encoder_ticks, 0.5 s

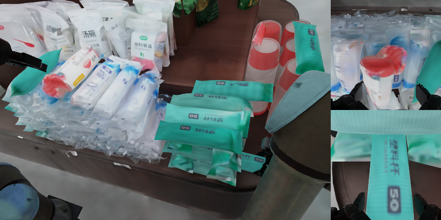R joints 68 -61 130 -148 -63 -292, 460 -291 34, 0 49 -87, 100 -2 -1, 81. L joints 72 -128 112 -103 -81 -15, 370 454 537, 49 2 -87, -1 100 2, 88. Camera -18 -220 965, 55 33 -77, 33 -93 -17
2827,1355,3526,365,1328,-1275,81,2871,596,3326,871,1126,1882,88

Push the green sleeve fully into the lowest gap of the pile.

2764,1361,3516,420,1350,-1355,80,2871,596,3326,871,1126,1882,88
